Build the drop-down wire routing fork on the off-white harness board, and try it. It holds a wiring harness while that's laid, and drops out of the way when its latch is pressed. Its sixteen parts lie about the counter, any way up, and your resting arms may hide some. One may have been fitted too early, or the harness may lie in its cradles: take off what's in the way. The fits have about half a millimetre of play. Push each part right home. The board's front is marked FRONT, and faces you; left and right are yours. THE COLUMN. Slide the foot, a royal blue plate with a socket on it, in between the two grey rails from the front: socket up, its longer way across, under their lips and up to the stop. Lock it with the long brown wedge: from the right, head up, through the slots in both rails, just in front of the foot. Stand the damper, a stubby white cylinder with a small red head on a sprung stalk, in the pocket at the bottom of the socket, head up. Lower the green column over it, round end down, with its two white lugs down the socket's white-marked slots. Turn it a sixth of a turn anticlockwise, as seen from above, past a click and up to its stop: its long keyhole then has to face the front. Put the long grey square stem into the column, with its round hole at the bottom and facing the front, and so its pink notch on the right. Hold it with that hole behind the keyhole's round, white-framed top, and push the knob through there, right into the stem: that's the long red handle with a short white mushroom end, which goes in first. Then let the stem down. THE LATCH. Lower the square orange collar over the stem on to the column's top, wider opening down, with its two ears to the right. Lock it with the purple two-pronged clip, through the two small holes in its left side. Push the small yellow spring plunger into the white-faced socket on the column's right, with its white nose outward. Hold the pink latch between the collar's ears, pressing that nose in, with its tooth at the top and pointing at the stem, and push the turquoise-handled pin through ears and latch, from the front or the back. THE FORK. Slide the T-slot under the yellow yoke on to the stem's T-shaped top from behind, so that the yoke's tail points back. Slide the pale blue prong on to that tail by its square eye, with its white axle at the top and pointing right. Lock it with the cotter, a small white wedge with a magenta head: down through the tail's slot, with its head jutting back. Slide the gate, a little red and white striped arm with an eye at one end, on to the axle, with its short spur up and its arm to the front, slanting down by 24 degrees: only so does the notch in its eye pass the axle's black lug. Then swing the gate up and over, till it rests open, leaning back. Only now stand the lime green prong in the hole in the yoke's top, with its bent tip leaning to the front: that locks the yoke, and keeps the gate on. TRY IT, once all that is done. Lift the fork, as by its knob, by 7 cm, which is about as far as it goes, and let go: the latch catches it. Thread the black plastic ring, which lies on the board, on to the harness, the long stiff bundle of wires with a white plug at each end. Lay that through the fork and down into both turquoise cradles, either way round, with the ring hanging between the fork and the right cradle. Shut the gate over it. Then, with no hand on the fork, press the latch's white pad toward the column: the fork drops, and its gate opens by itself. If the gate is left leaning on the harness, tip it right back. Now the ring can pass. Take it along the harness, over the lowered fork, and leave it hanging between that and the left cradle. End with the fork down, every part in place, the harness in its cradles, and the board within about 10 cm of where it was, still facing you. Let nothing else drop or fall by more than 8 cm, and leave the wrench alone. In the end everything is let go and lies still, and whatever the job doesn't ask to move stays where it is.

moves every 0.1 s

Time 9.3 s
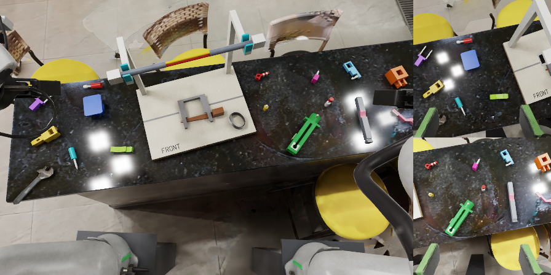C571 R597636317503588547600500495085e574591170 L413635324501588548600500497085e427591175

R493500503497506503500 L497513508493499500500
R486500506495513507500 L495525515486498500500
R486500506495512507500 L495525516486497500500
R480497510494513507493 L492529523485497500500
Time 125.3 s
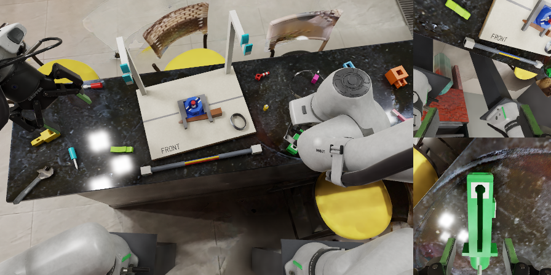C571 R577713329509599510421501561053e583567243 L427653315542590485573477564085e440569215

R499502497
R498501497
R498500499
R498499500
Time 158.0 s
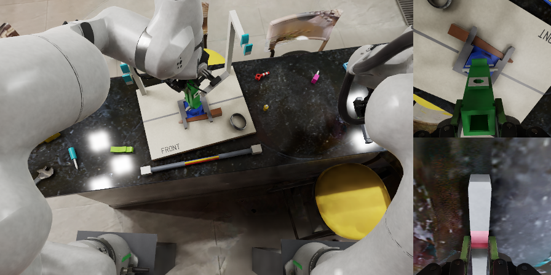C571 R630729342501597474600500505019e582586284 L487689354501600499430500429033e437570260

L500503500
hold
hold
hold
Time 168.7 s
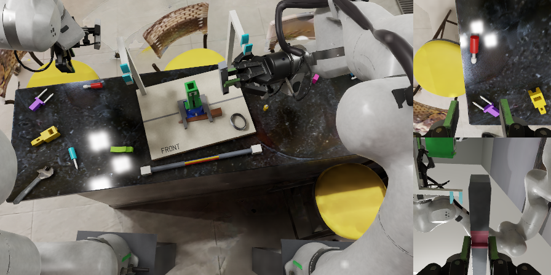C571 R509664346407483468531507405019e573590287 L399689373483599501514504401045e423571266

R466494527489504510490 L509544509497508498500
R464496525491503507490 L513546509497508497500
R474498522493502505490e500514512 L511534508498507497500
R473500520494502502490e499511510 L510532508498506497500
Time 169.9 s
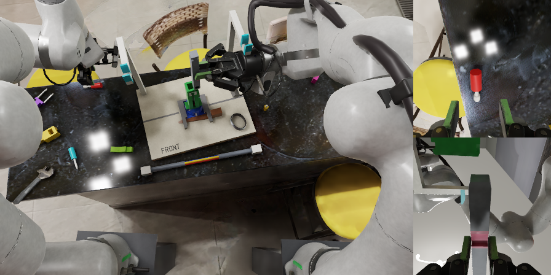C571 R492660349408474470530504405019e570593289 L404712376486599500506501400045e423579281

R487510516495503499490 L501512505499503499500
R487510516495503499490 L501512505499503499500
R487510516495503500490 L501512505
R489509516495503500490 L501509505
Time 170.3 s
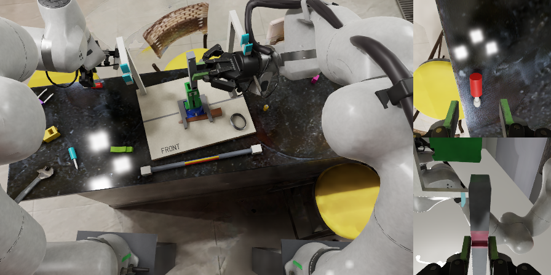C571 R490661349408474470530504405019e569593289 L404715376486599500506501400045e423580282

R491509516496503500490 L501506505
R492509516496503500490 L501504505
R493508517496503500490 L501502505
R493508517496503500490 L500502503
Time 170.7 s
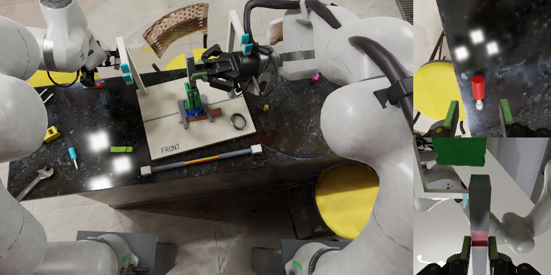C571 R489661350408474471529503404019e569593290 L405716377486599500505501400045e423581283

R494507514496502500490 L499502502
R497505509497501500490
R499503505
R501500503
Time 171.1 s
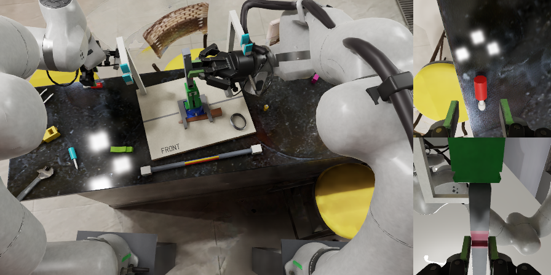C571 R488664352408473473528500404019e568596292 L404717378487599500503500400045e422581284

R502498501 L501499498
R502497500 L501499498
R501498499 L501499498
R500498498 L501499498
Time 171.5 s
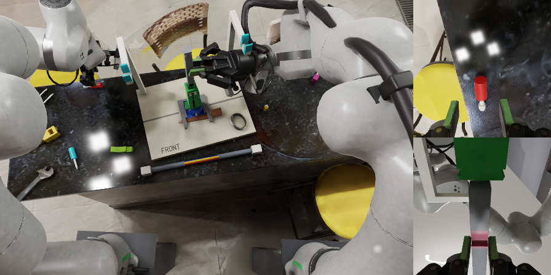C571 R488663353408473473528500404019e569596292 L404717378487599500503500400045e422581284

R500499497 L500499498
R500499497 L500499498
R500499498 L500499498
R501499498
R501499498
R501499498
R501500498 L499509500
R501501498 L498519500500499501500
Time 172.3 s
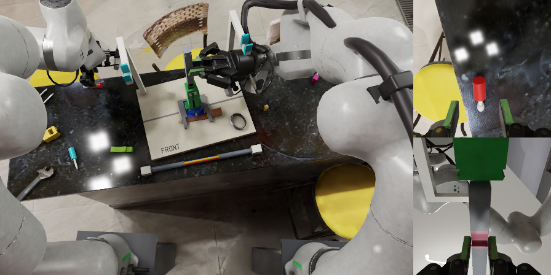C571 R488663353408473473528500404019e568596292 L404717377487599499503500400045e422582284

R501501497 L497520500
R501502497 L496525501501499502500
R501502497 L496525504502499502500
R501502497 L495524506503499503500
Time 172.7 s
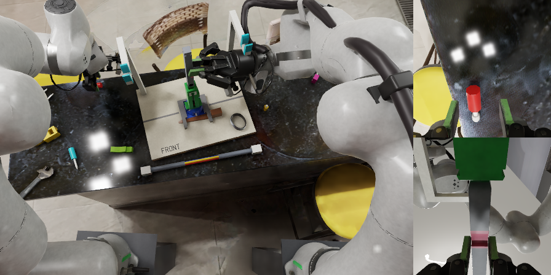C571 R488663353408473473528500404019e568596292 L404723375487599497503497400045e422584287

R501502497 L494520507503499503500
R501503497 L493517507503499503500
R501503498 L493514508503499503500
R501503498 L494513508504499503500
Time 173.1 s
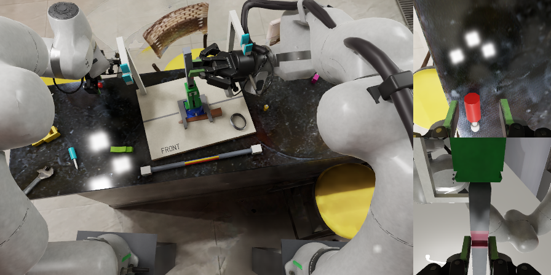C571 R488664353408473473528500404019e568596292 L404727375487599497503497400045e422585289

R501503499 L494510508504499503500
R501503499 L495508507503499503500
R501503499 L495506507503499503500
R501504499 L495505507503499503500
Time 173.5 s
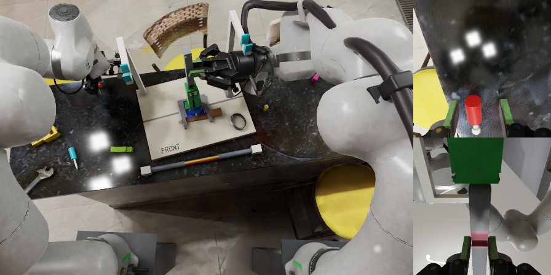C571 R488664353408473473528499404019e568596292 L404728376487599497503498400045e422586290

R501505500 L495505507503499503500
R501505500 L495505506503499503500
R501507500 L496505505502499502500
R500509500 L498504503
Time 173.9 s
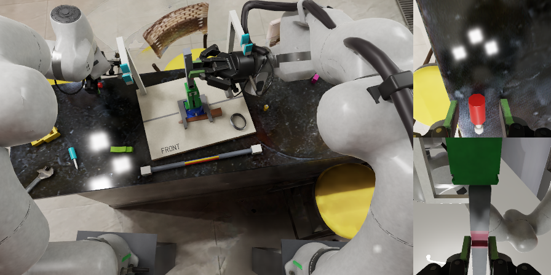C571 R488664352407473473528499404019e568596292 L403729377485599499504499400045e422587291

R500508500 L500502502
R500508500
R500507501
R500507501
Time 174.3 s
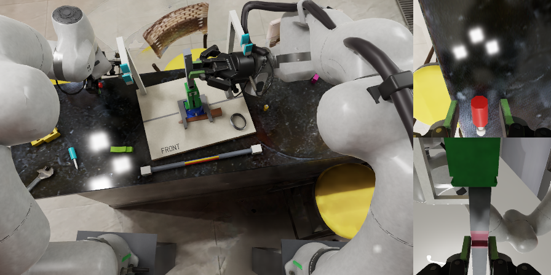C571 R488664352407473474528499404019e568596292 L403729377485599499504500400045e422587291

R500507501
R500507501
R500506501
R500506501
R500506501
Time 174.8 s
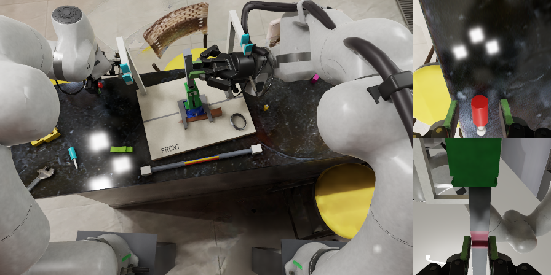C571 R488664352407473474527500404019e568596292 L403729377485599499504500400045e422587291

R500506501
R500506501
R500506501
R500506501
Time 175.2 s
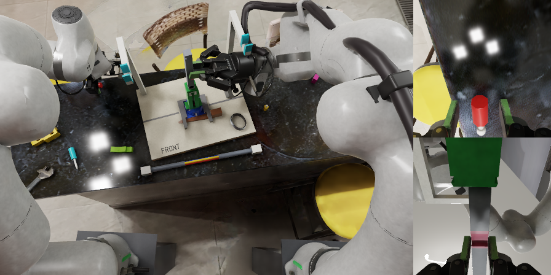C571 R488664352408473473528500404019e568596292 L403729377485599499504500400045e422587291

R500506501
R500506501
R500506501
R500506501
R499506501
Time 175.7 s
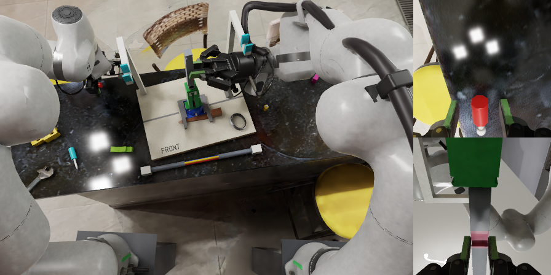C571 R488664352408472473528501404019e568597293 L403729377485599499504500400045e422587291

R500503501 L500499499500501500460
R500500501 L500499499500501500460
L500499499500501500460
R500497502 L500499499500501500467
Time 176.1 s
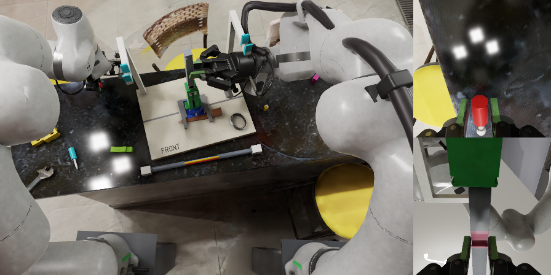C571 R488664352408472472529501404019e568597293 L403729377485599499504500400021e422587291

R500494502 L500499499500501500477
R500494502 L500499499500501500482
R500494502 L500499499500500500482
R500494502 L500499499500500500482
R500494502
R500494502
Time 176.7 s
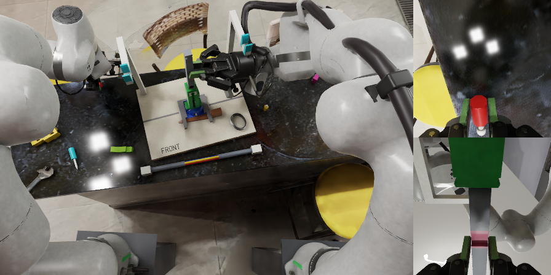C571 R488665353408473473528501404019e568597293 L403729377485599499504500400018e422587291

R500494501
R500490499
R500490498
R500490498
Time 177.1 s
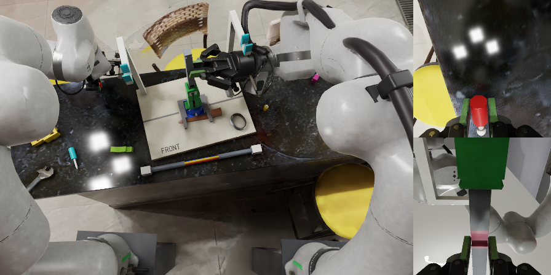C571 R488665353407474473528501404019e569596292 L403729377485599499504500400018e422587291

R500492498
R500494497
R500497497
R500499497
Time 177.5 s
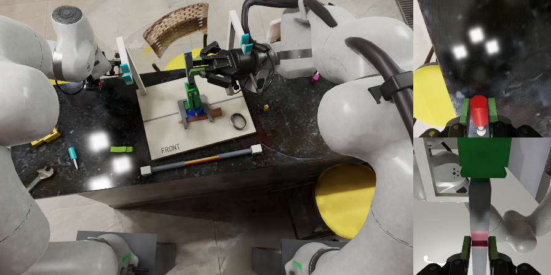C571 R488663353407474473528501404019e569595292 L403729377485599499504500400018e422587291

R500500497
R501500497
R501499498
R501498499
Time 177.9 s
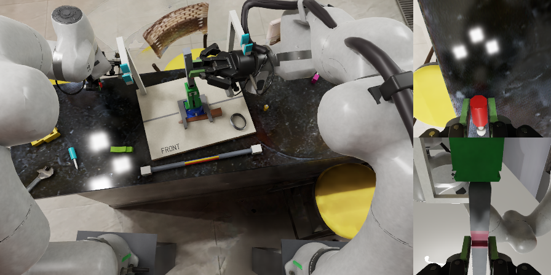C571 R488664352407474473528500404019e569595292 L403729377485599499504500400018e422587291

R501498500
R501498501
hold
hold
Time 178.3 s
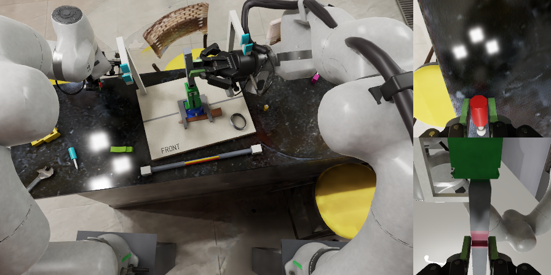C571 R488663352407473473528500404019e569595292 L403729377485599499504500400018e422587291

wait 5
R499501501
hold
hold
R499502500
R499502500
R499503500
R499503501
R499503501
R499503501
R499504501
R499504501
R499504501
R499504501
R500503501
R500502501
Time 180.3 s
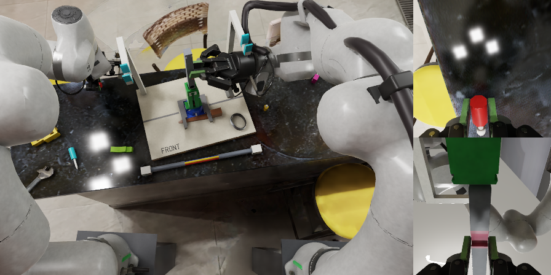C571 R488664352407473473528500404019e569596292 L403729377485599499504500400018e422587291

R500502501
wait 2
R500502502
R500503502
R500504502
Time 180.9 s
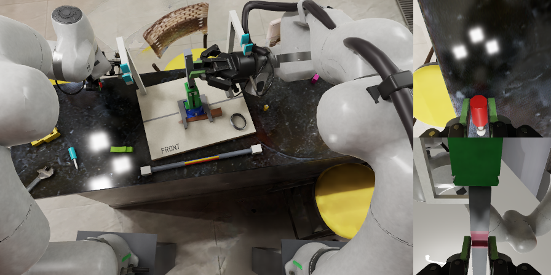C571 R488665352407473473528500404019e568596292 L403729377485599499504500400018e422587291

R500506501
R500505501
R500504500
hold
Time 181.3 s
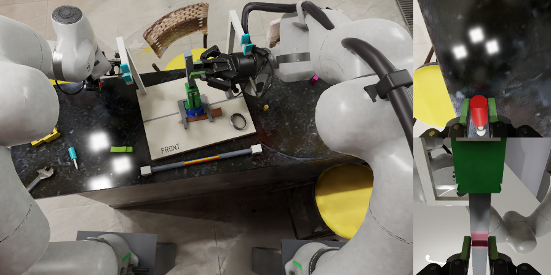C571 R488666353407473473527500404019e568597293 L403729377485599499504500400018e422587291

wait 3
R500504500
R500508499
R500511499500499501490
R500513499
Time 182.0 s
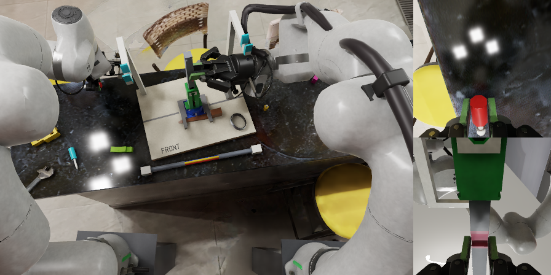C571 R488668353407473474527500404019e568598294 L403729377485599499504500400018e422587291

R501511498
R501510498
R501508498
R501507497
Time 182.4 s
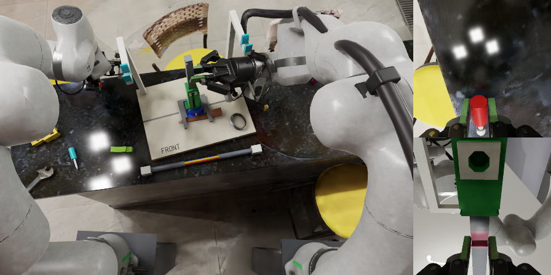C571 R488672353407473474527500404019e568600295 L403729377485599499504500400018e422587291

R501504497
R501501497
R501499497
R501498497
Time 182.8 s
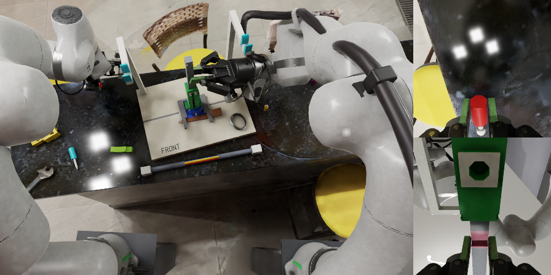C571 R488673353407472474527500404019e568601296 L403729377485599499504500400018e422587291

R501498497
R501499497
R501499498
hold
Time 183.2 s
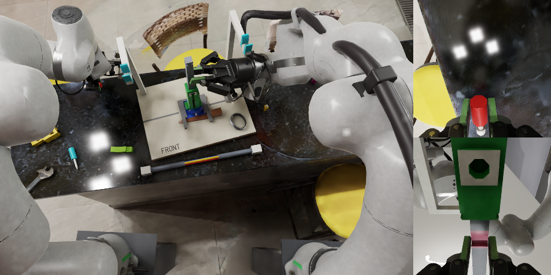C571 R488672352408472473528501404019e568601296 L403729377485599499504500400018e422587291

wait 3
L500486500
L500472499
L500460493500499499490
L501453485500498499490
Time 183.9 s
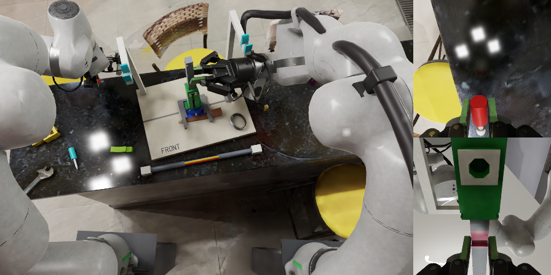C571 R488672352408472473528501404019e568601296 L402723378484599501505501400018e422585288

L502459479500492496490
L503468475499487494490
L504477473499482492490
L505483474499480491490
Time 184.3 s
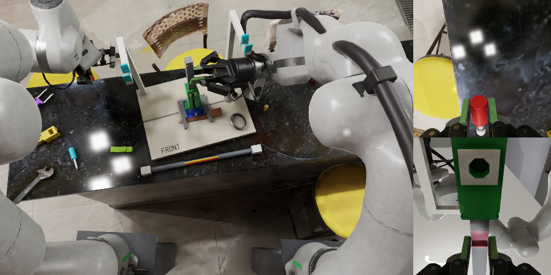C571 R488672352408472473528501404019e568601296 L401714375489599500515502401018e422579281

L506486474499478491490
L507487474499477491490
L508487473499477491490
L509486473499476491490
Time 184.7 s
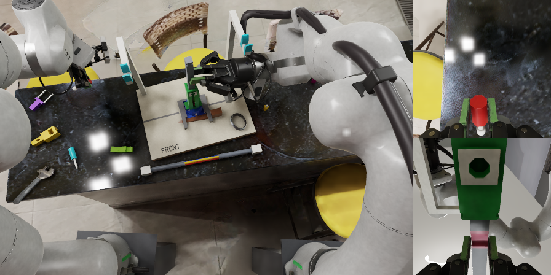C571 R488672352408472473528501404019e568601296 L401711369497600499536500407018e421576276

L509487472498476490490
L509487471498475490490
L509488470497475490490
L509488469497474490490
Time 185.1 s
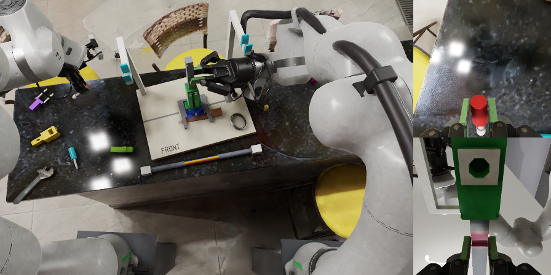C571 R488672352408472473528501404019e568601296 L402709363506600498556495417018e420574272

L509489468496474490490
L509489467496473490490
L509490467495472490490
L509490467495472490490
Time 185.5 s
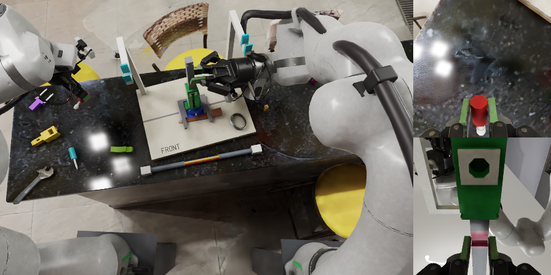C571 R488672352408472473528501404019e568601296 L403708355516599497574486435018e419572267

L511489468494472490490
L512489470494472490490
L513489472493472490490
L514489474493472490490
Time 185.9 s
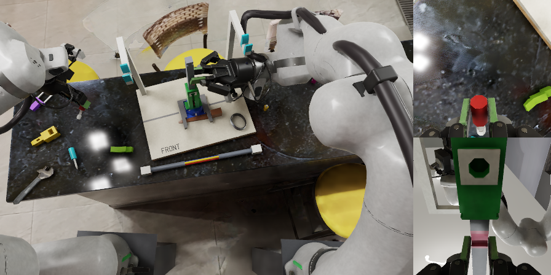C571 R488672352408472473528501404019e568601296 L405706348525597497587476457018e419570262

L515489476492472490490
L517488477492472490490
L518488479492473490490
L519488481491473490490
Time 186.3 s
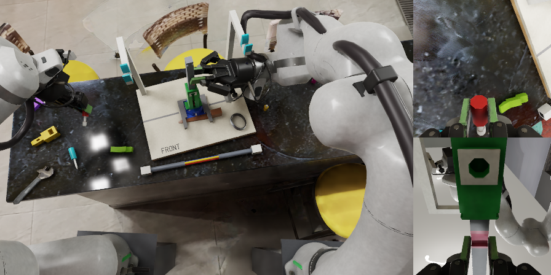C571 R488672352408472473528501404019e568601296 L408705343534594498593466483018e419569258

L520488482491473490490
L520488484490473490490
L521487485490473490490
L522487486490473490490
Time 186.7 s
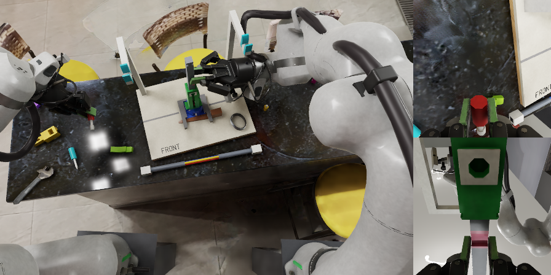C571 R488672352408472473528501404019e568601296 L413703339542591499590458510018e419568255

L523487487489473490490
L524487488489473489490
L525486490488473489490
L525486491488474490490
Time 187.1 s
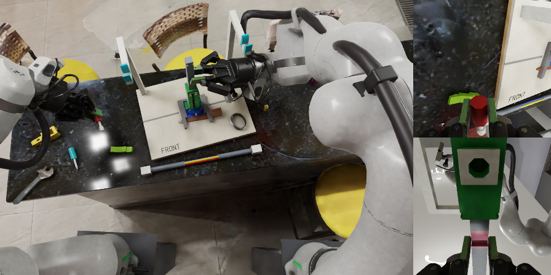C571 R488672352408472473528501404019e568601296 L418701336551586501580453537018e420567252

L526486492487474490490
L528486494487474490490
L529486495487476490490
L528487497489479492490
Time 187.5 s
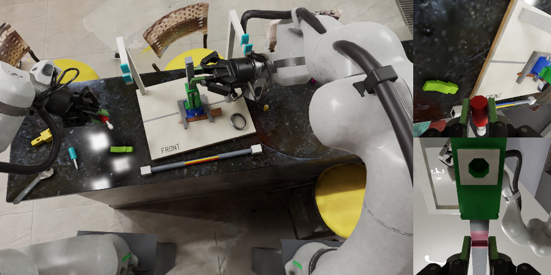C571 R488672352408472473528501404019e568601296 L424699335557582503564453560018e420567250

L526488498490482493490
L524488498492485494490
L522489499493487494490
L520490499494489495490
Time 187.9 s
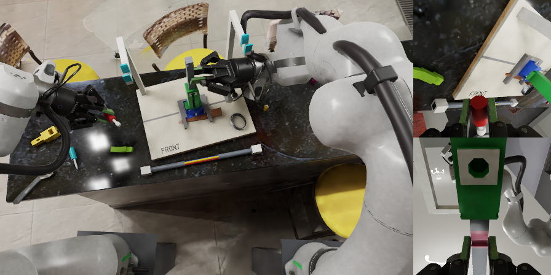C571 R488672352408472473528501404019e568601296 L429698335561579505553455572018e421566248

L519490499494489495490
L519490499494490495490
L517491499495491496490
L514491499497493497490
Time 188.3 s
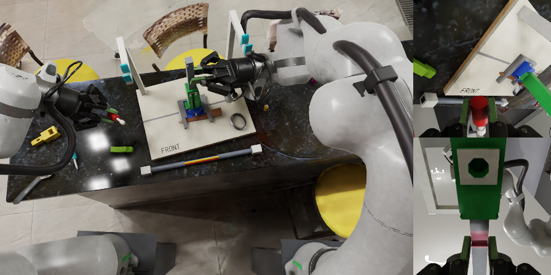C571 R488672352408472473528501404019e568601296 L432697335563578506546457578018e421566248

L512492500498495497490
L510493500499497498490
L509493500499497498490
L509493500499498498490
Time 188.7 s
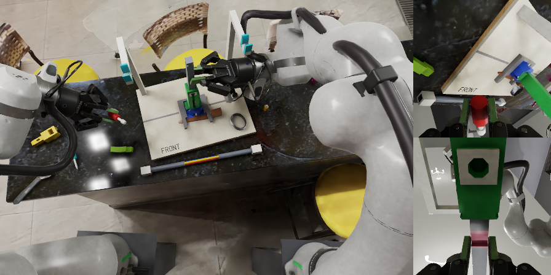C571 R488672352408472473528501404019e568601296 L432697335563577507544457579018e422566247

L509493500499498498490
L508494499
L505496499
L502498499
